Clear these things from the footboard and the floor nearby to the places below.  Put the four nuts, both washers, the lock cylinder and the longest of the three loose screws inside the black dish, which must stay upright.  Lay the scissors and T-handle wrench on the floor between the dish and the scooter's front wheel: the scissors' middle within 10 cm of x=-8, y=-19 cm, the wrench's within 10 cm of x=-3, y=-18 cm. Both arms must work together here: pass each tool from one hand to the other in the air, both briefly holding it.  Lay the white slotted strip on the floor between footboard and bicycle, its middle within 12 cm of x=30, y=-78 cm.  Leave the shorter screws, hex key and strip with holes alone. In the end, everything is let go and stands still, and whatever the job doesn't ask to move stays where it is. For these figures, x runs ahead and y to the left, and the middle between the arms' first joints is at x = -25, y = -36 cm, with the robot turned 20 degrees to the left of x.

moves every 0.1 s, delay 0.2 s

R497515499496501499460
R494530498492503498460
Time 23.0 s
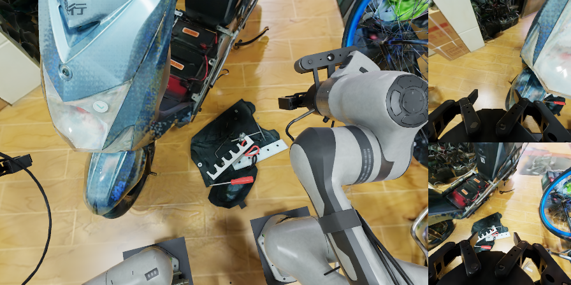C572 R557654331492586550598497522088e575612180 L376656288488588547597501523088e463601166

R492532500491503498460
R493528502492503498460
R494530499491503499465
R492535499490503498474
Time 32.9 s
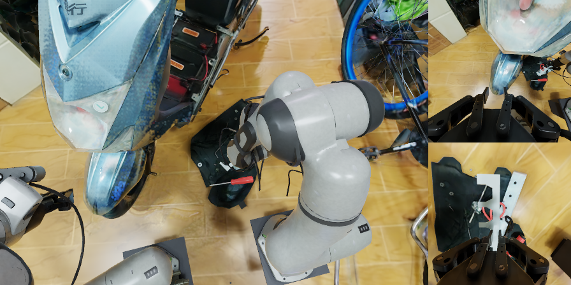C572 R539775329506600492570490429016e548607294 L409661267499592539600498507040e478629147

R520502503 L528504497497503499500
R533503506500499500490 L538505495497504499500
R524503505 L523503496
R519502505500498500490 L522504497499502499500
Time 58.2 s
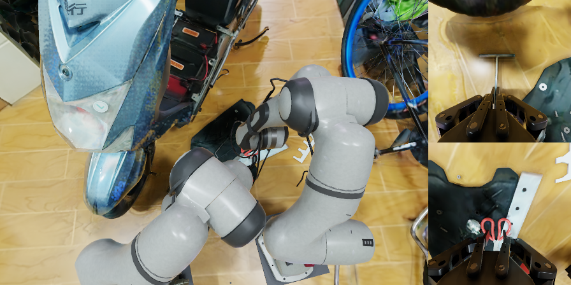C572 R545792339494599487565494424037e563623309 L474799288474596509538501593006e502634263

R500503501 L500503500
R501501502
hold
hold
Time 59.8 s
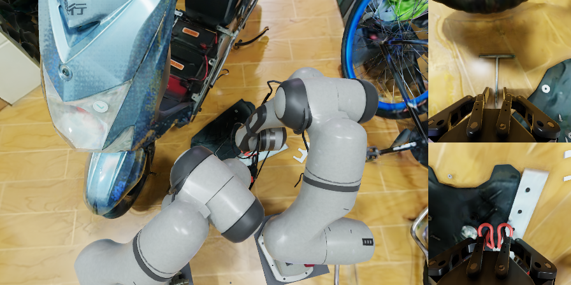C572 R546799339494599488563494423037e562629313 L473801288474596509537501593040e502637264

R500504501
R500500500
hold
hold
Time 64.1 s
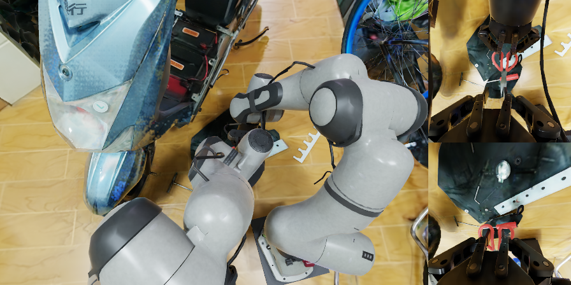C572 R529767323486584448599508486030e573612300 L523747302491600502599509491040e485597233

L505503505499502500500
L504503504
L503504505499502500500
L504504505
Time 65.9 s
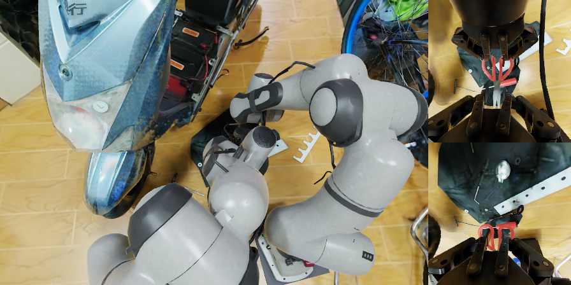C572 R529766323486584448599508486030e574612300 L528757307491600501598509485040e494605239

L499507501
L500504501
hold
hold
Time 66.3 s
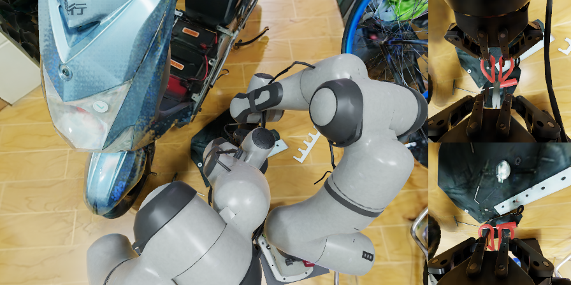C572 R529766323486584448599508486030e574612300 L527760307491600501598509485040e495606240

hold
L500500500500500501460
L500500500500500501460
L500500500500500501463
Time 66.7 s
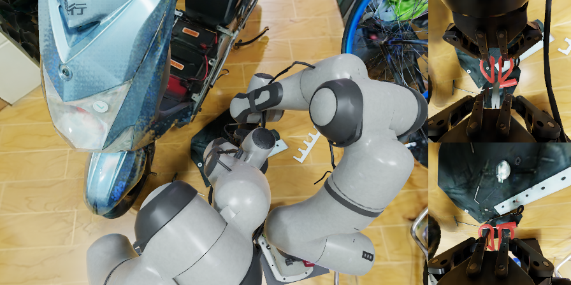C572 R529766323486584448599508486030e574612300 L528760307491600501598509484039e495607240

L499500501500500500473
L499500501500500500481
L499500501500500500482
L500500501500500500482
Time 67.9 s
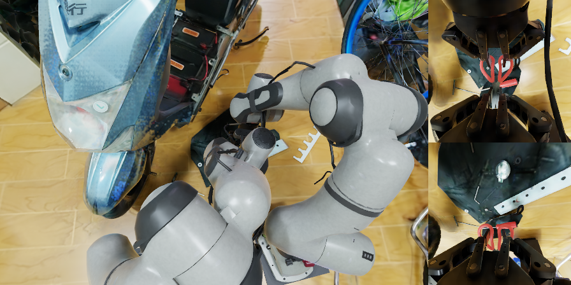C572 R529766323486584448599508486037e574612300 L527760307491600501598509485018e495607240

R505476518
R506472519
R505485515501501499500 L489502491501495500490
R503498515503501499500 L478504483502490501490
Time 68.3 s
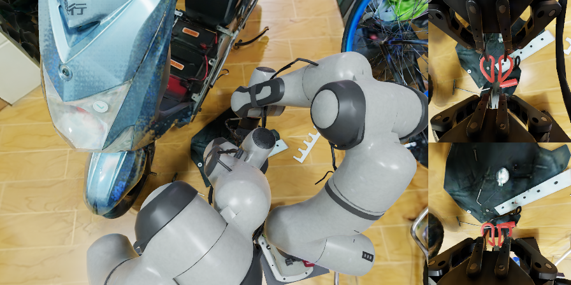C572 R530760328486585449599508486038e573610298 L527760307491600501598509484018e495606240

R503505516506502498500 L471505477503486501490
R503507517507502497500 L473504478504483501490
R502506508504501498500 L484502487503489500490
R502508507504501498500 L483502487503489501490
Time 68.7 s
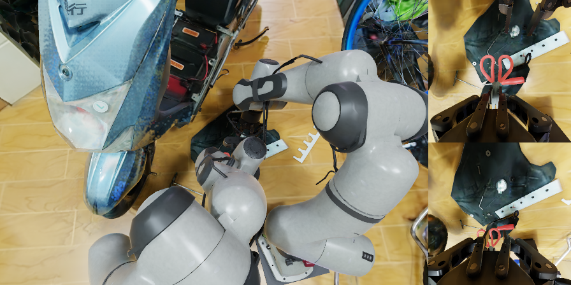C572 R532759335486588454598507483038e573608297 L519762300489599502599511501018e494605237

R503511511505502497500 L478503484503484501490
R502510508504501498500 L481503486502490501490
R500510507504500498500 L483502486503490500490
R502511511506501497500 L480502485503484500490
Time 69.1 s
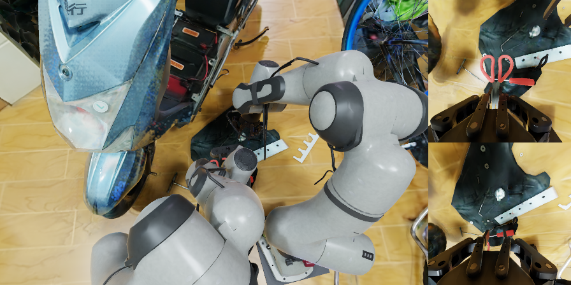C572 R532762338487591460598506481038e572609298 L510764293487599504597512520018e494603234

R502510508505501497500 L481503486503490501490
R501511506504501498500 L483503485503490501490
R503511510505502498500 L480503484503484501490
R503509508504501498500 L481503486502489501490
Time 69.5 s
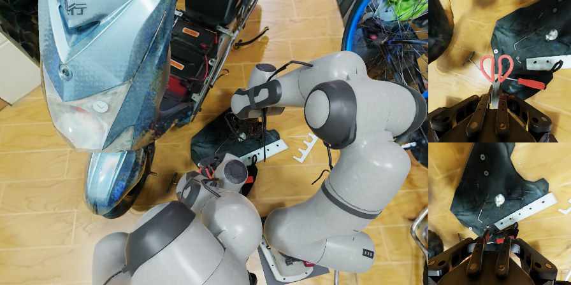C572 R532766341489593466598504480038e571610299 L503765288485599505592512537018e493602231

R501511506504501498500 L483502486503490500490
R501512509506502497500 L481503483503484500490
R501510507505501498500 L481503486502490501490
R501512505504501498500 L483503486503490500490
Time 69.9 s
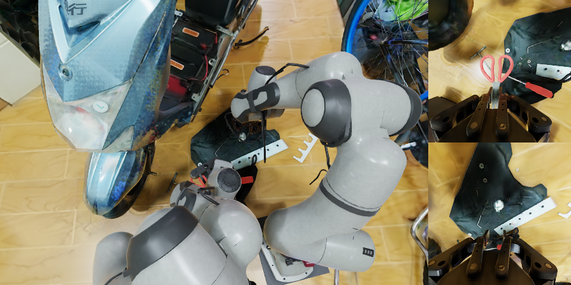C572 R533770345491596472597503478038e570612301 L495766282483598506583511555018e494602229

R503512509505502497500 L481505484503484500490
R502511506505501498500 L481504486502489501490
R499512504505501498500 L484507488503490501490
R502512507506501497500 L483512486503484500490
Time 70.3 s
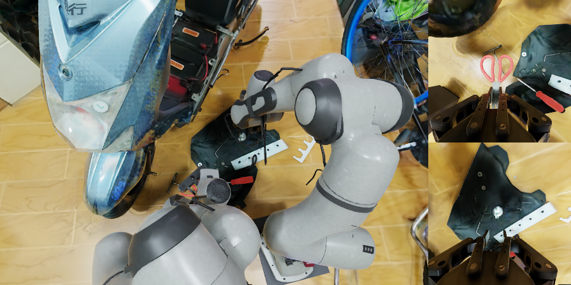C572 R534775347493597478597502476038e567614303 L486768275480598506571510570018e494602230

R502510505504500498500 L481510487503490501490
R499513503504501498500 L485513491503490501490
R502513506506502497500 L487519488503484500490
R501511504505501498500 L485518490502489501490
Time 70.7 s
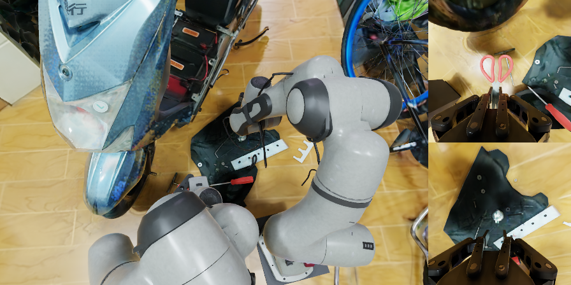C572 R534779349495599484597501474038e564616305 L479771270478597507558507581018e495605236

R499513502504501498500 L489520496503490501490
R503513506505502498500 L494525494503485500490
R502511504505501498500 L492522493502489501490e502528536
R498513502505501498500 L493524500502489501490e500532537
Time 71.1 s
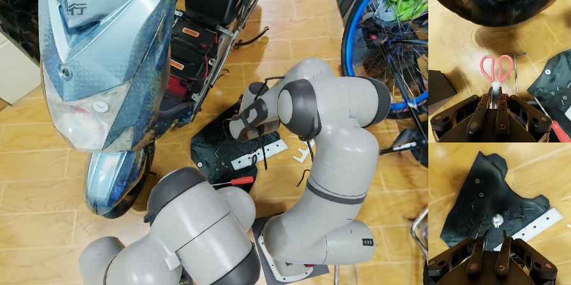C572 R535784351497600491596500472038e560619307 L474779266476597506541504591018e497612248

R501511505505501497500 L499523501503486500490
R501511504504501498500 L498523497502490500490
R499510502 L496521499501496500490
R501505504 L500516501e503516509
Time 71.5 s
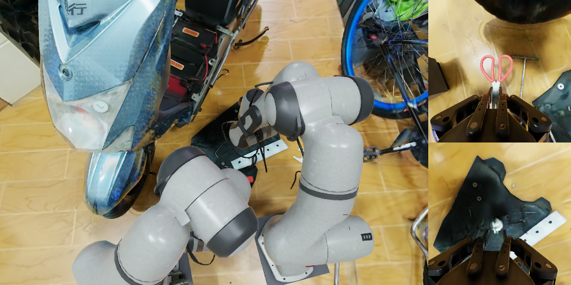C572 R535789351500600498595499470038e555622309 L471789265473596505524502597018e498625261

R502505504 L499516500e506517505
R500506502 L498515500501499501490
R500505502501500500500 L500511501
R500503502 L500509501
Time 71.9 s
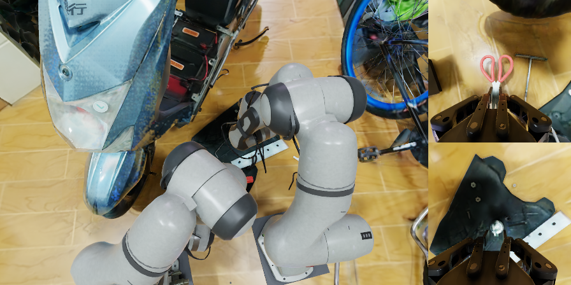C572 R535792352500600498595499469038e553625310 L470796265474596505521501598018e498633266

R500503501 L498508501
R499503501 L498508500
R500503502 L499508501
R500503502 L499508501
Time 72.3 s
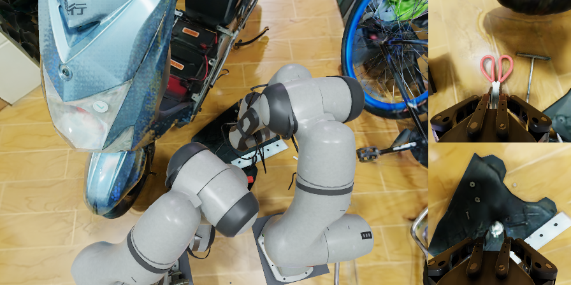C572 R535793352500600499595500469038e553626311 L470799265473596505521501598018e500637267

R500502502 L500505501
R499501502 L499502500e503501497
Le503499497
hold
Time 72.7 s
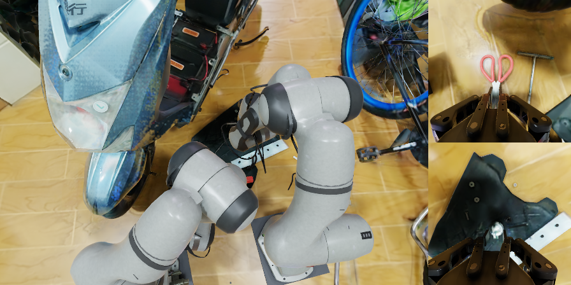C572 R535794353500600499595500469038e553627311 L469801265473596505521500598018e500640268

hold
hold
hold
hold
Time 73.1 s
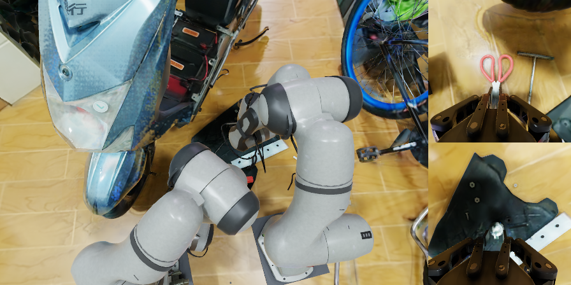C572 R535794353500600499595500469038e552627311 L469801265473596505521500598018e501640268

hold
R500503500501500499524 L500500500500499500522
R500506501501500499524 L500500500500499500522
R499507501501499499521 L500500500500500500521
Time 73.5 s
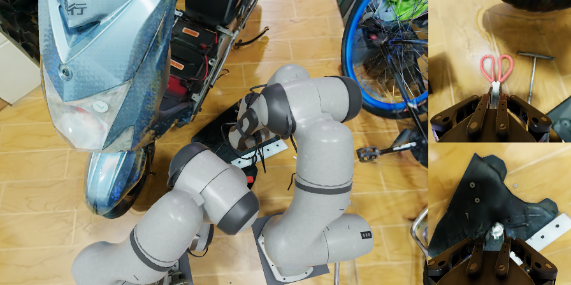C572 R535794353500600499595500469039e552628311 L469801265473596505520501598018e501640268

R500507502500499500512 L500500500500500500513
R501506502
R500506501
R500506501 Le505499494
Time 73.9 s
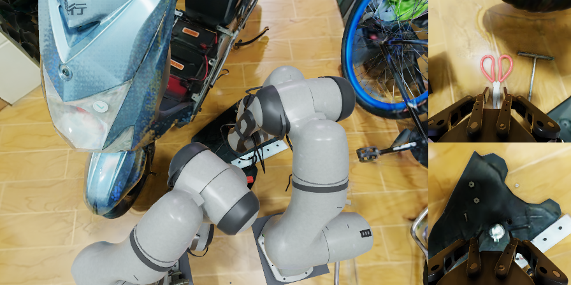C572 R535797353501600500595499470062e550630312 L469801265473596505520501598040e501640268

R500506500 Le505499494
R500506500
R500506500
R500506501
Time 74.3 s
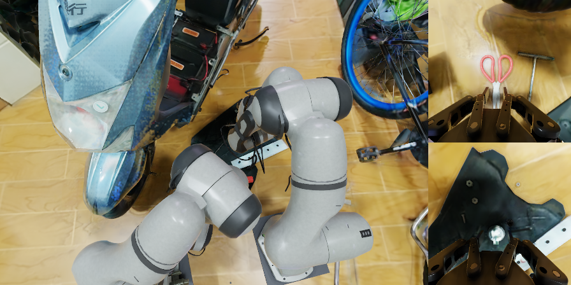C572 R535799353501600500595499470062e550632313 L469801265473596505520501598040e502639267

R500506501
R500504500
hold
hold
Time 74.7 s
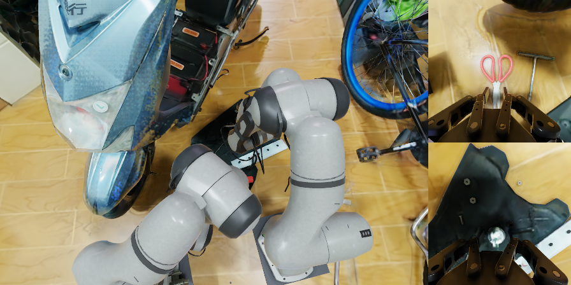C572 R535802354501600500595499470062e550634314 L469801265473596505520501598040e502639266

hold
hold
R500499500500500500460
R500499500500500500460
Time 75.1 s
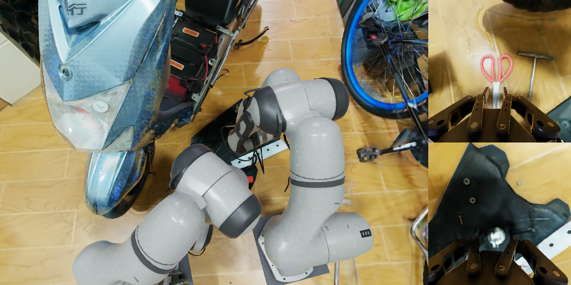C572 R535802354501600500595499470062e549635314 L469801265473596505520501598040e502639266

R500499500500500499460
R500500500500500499460
R500500500500500500460
R500500500500500500460
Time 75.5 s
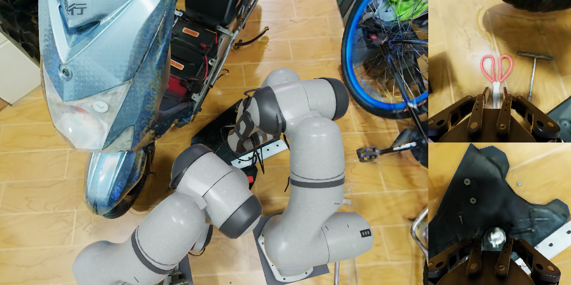C572 R535802354502600500595499470046e549634314 L469801265473596505520501598040e502639266

R501500500500500500460
hold
hold
R501484496 L501488500
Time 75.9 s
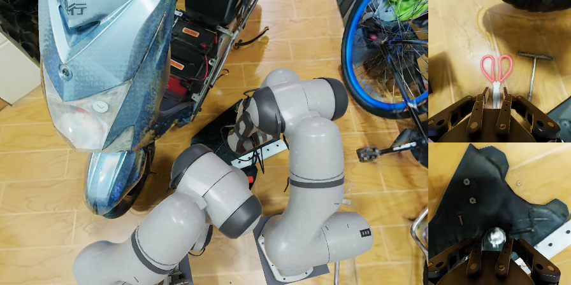C572 R535802354502600500595498470046e549633313 L469801265473596505520501598040e502638266

R503467492500498500490 L502476499
R501462481499497500490 L501473497498498499500
R499471473499497501490 L500480496496496497500
R497481471499497501490 L498487498495494496500
R496482471500496501490 L498488498494494496500
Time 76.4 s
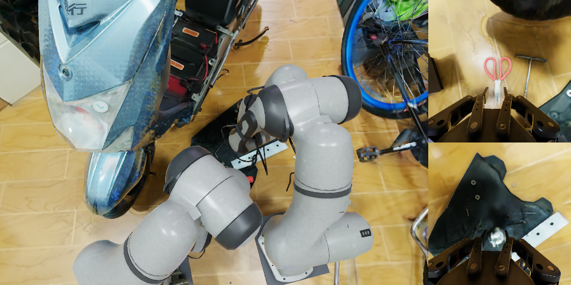C572 R535790349502600500596498473046e550623308 L470793264474597503518501598040e499629263

R496481470500496500490 L498486496494495496500
R494483469500497500490 L500487494494495496500
R496485469500497500490 L497488494494494495500
R496483470500497500490 L496488495494494495500
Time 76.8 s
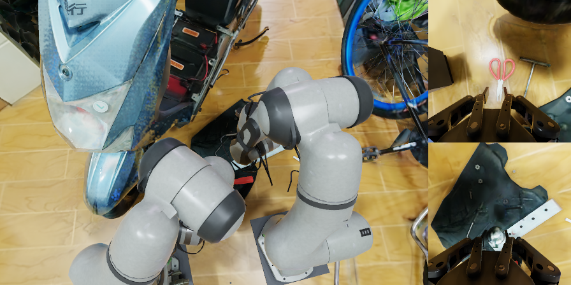C572 R533783336501600499598499479046e550615302 L469788263480598494510508599040e489620265

R496483469500497500490 L496488495495494495500
R495485469499496500490 L496489493495494495500
R494488469499496500490 L497489493494495495500
R493489469500497500490 L495489494494495495500
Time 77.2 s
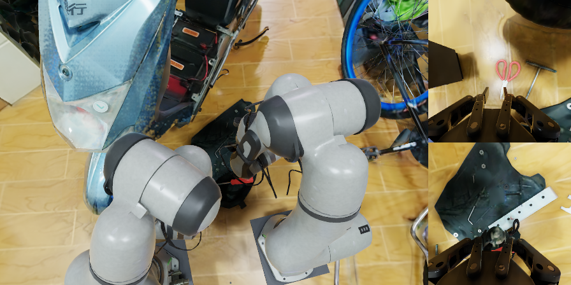C572 R531777323501600498599499484046e547608295 L467783261487598485501515599040e477613266

R491491468500497500490 L496489494494494495500
R490494467500497500490 L495490492495494495500
R490496469500497500490 L494491493495494495500
R490498468500497500490 L494490494495494495500
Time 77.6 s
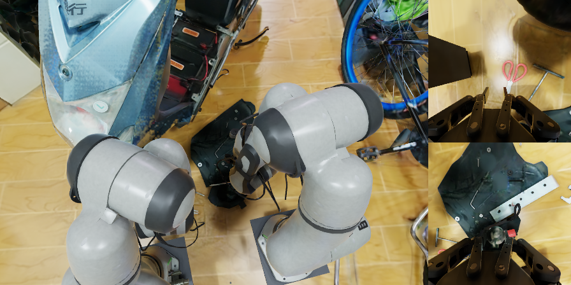C572 R528773309501600497599499489046e544603289 L465779258495597476494524597040e466607266

R489498468500497500490 L495490493494495495500e483488490
R489499471500497500490 L496490494495495496500e487489489
R489501471500497501490 L499494497497497497500
R488504470500497501490
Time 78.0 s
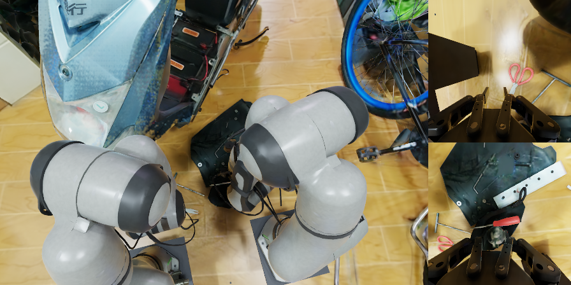C572 R523772295501600496600499494046e537603284 L462775254503595468487532594040e456603264

R489514473500498500490
R490523478500497500490
R493532491
R497535500
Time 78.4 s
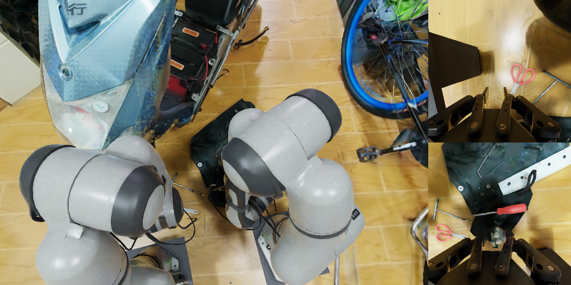C572 R519776283501600495600499499046e528607284 L461774254505594467486533593040e455602262

R499533506 Le506501500
R499527505 Le507501499
R499521504
R500511503
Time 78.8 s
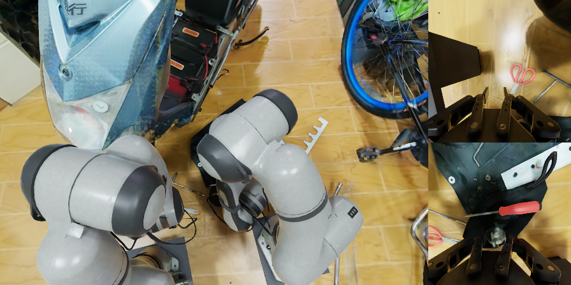C572 R518789282500600495600500500046e518622292 L462774254506594467486533593040e455602262

R500510503
R501509503
R500512503
R500510503
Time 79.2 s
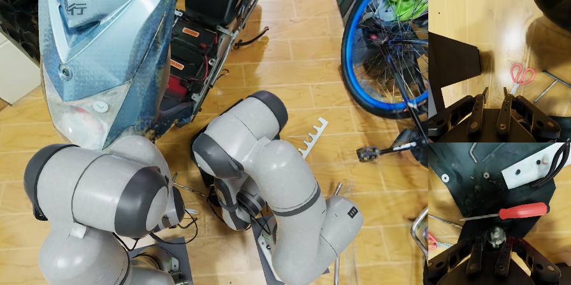C572 R518794282500600495600500500046e515629295 L462774254506594467486534593040e456602262

R500508503
R501507503
R501508502
R500508502
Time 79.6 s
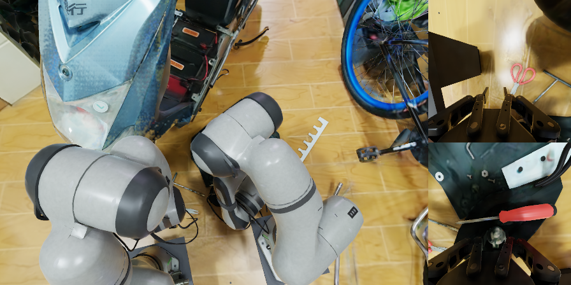C572 R517798283500600495600500500046e514633296 L462774254505594467486533593040e457602262

R500505502 Le507500499
R500502502 Le507500499
hold
hold
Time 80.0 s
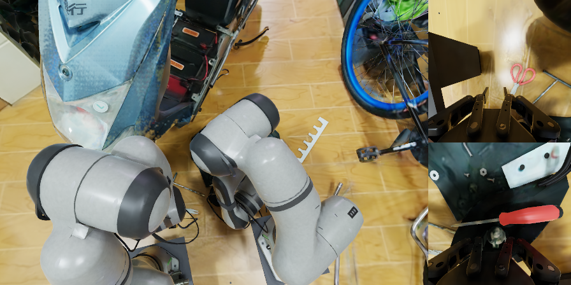C572 R517801283500600495600500500046e513636297 L462774254505594467486534593040e457602262

hold
hold
hold
hold
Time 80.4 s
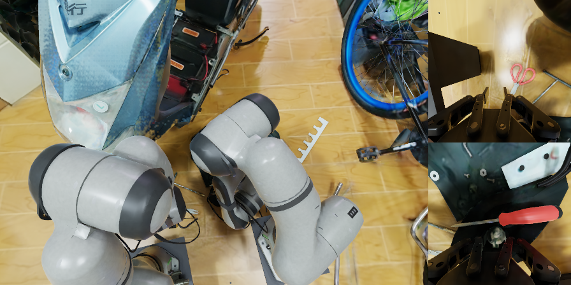C572 R517801284500600495600500500046e513636297 L462774254506594467486534593040e458602262

hold
hold
hold
R500499500500500500514
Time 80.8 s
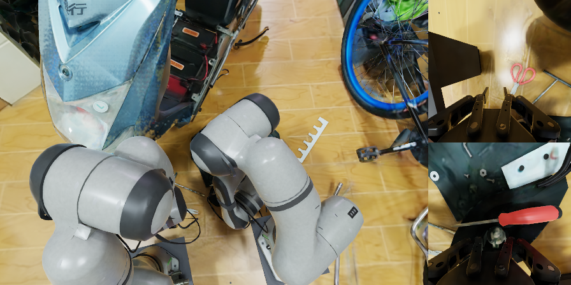C572 R518801284500600495600500500046e513636297 L462774254506594467486533593040e458602262

R500499500500500500508
R500481498500500500508
R500463497
R504447501
